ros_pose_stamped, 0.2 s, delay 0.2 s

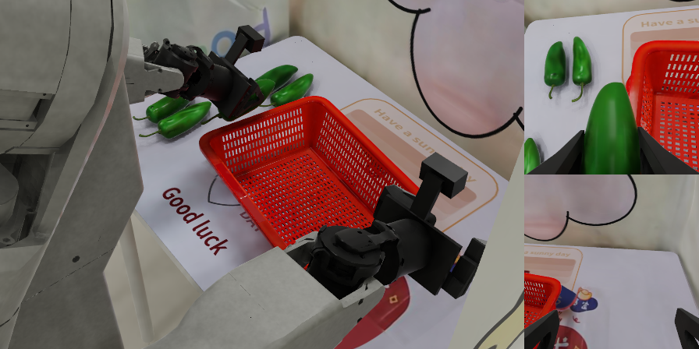R 439 -257 269, 92 -2 -38, -1 -100 2, 89. L 528 220 152, 78 6 -62, -3 -99 -12, 40. Base. Head 0 61. Camera -75 -506 870, 47 54 -70, 76 -65 0
right_pose: {position: {x: 0.4393, y: -0.2568, z: 0.2691}, orientation: {x: 0.831, y: 0.001, z: 0.556, w: 0.013}}
right_gripper: {position: 0.0889}
left_pose: {position: {x: 0.5277, y: 0.2205, z: 0.1520}, orientation: {x: -0.900, y: 0.038, z: -0.432, w: 0.050}}
left_gripper: {position: 0.0404}
base: {forward: 0.0000, left: 0.0000, turn_left: 0.000}
head: {pan: 0.000, tilt: 1.073}

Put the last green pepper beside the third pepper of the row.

right_pose: {position: {x: 0.4394, y: -0.2567, z: 0.2691}, orientation: {x: 0.831, y: 0.001, z: 0.557, w: 0.013}}
left_pose: {position: {x: 0.5067, y: 0.3094, z: 0.1290}, orientation: {x: -0.909, y: -0.010, z: -0.409, w: 0.080}}
left_gripper: {position: 0.0352}
